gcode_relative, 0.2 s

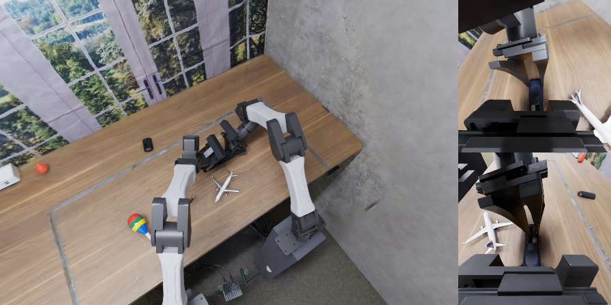R 422 -223 17, 2 76 -65, 100 -4 -2, 38. L 430 -138 30, 14 -76 -64, -97 3 -25, 21. Camera -48 97 991, 42 -28 -86, -56 -83 0

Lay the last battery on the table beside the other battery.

T1 G91 G1 X0.0 Y0.0 Z0.0 A-0.1 B-0.1 C0.0 S26.8
T2 G91 G1 X-0.5 Y-0.2 Z0.9 A0.0 B0.0 C0.0 S21.3
